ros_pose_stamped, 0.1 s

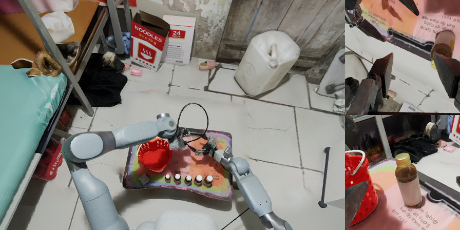R 552 -67 148, 54 81 -23, 80 -58 -16, 101. L 535 -13 223, 28 -34 -90, -19 89 -40, 47. Camera 57 42 1304, 49 2 -87, 8 -100 2
right_pose: {position: {x: 0.5519, y: -0.0671, z: 0.1477}, orientation: {x: -0.720, y: -0.312, z: -0.522, w: 0.336}}
right_gripper: {position: 0.1014}
left_pose: {position: {x: 0.5350, y: -0.0132, z: 0.2230}, orientation: {x: -0.125, y: 0.966, z: -0.193, w: 0.121}}
left_gripper: {position: 0.0474}

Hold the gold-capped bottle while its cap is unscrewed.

right_pose: {position: {x: 0.5599, y: -0.0427, z: 0.1350}, orientation: {x: -0.717, y: -0.353, z: -0.509, w: 0.320}}
left_gripper: {position: 0.0478}
